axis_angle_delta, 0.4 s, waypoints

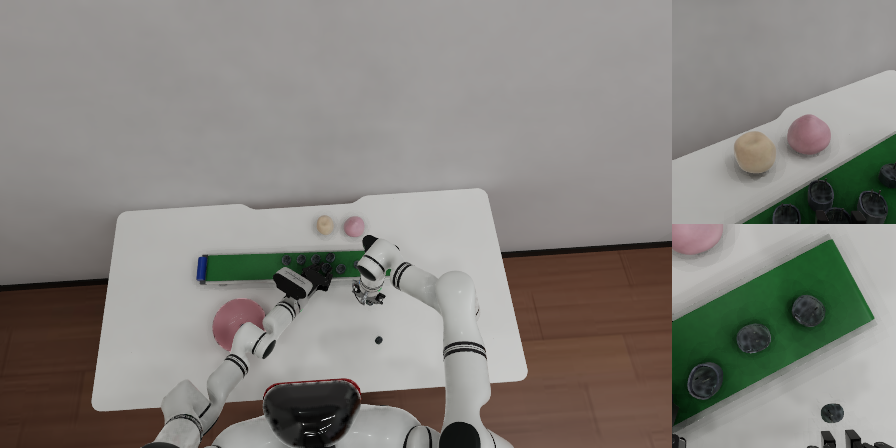R 364 -144 57, 0 0 -100, -47 -88 0, 13. L 462 -29 58, 67 -52 -53, -61 -79 0, 23. Camera 65 -43 1296, 40 -2 -92, -8 -100 -1

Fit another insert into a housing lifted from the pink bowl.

right position: 0.6 -0.8 -0.2; rotation: -0.04 -0.35 0.94 0.4; gripper: 1.5
left position: -0.1 -0.1 -0.1; rotation: -0.13 0.97 0.21 0.3; gripper: 3.4
